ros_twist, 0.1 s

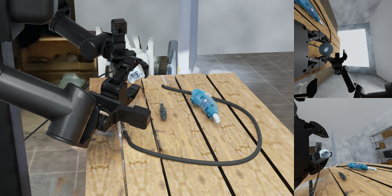R 256 -108 179, 54 82 19, -6 25 -97, 84. L 253 -45 152, 22 -97 -6, -98 -22 -1, 53. Camera 173 -1234 547, 9 93 -37, 99 -10 -1

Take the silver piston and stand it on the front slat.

right_twist: {linear: {x: 0.006, y: -0.030, z: 0.016}, angular: {x: 0.00, y: 0.00, z: 0.00}}
right_gripper: {position: 0.085}
left_twist: {linear: {x: -0.076, y: 0.039, z: -0.070}, angular: {x: 0.70, y: 0.10, z: -0.07}}
left_gripper: {position: 0.012}
